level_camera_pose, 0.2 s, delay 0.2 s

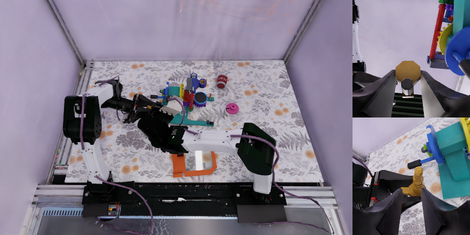R -86 747 492, -1 18 98, 86 50 -8, 29. L -110 804 523, 91 40 -9, 8 5 100, 32. Camera 965, -1 86 51, 100 1 0
R478687373499518598586550492029 L472701381591540491508505600032

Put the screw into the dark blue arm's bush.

R481685369501518598587548491029 L472701381591540491508505600000
